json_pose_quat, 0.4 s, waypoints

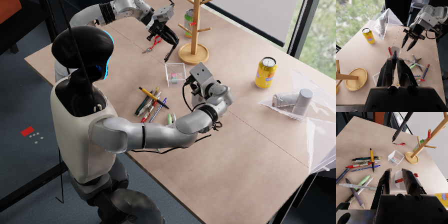R 371 -18 153, 10 89 -44, 96 4 29, 24. L 378 102 240, 39 -76 -52, -89 -46 1, 9. Camera -222 -687 1069, 37 52 -77, 81 -58 0
{"right": {"position": [0.371, -0.018, 0.153], "rotation": [0.285, -0.532, -0.661, -0.446], "gripper": 0.024}, "left": {"position": [0.378, 0.102, 0.240], "rotation": [0.256, 0.746, -0.453, 0.415], "gripper": 0.009}}

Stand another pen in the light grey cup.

{"right": {"position": [0.328, -0.023, 0.132], "rotation": [0.213, -0.407, -0.825, -0.329], "gripper": 0.025}, "left": {"position": [0.378, 0.099, 0.243], "rotation": [0.263, 0.742, -0.453, 0.419], "gripper": 0.000}}
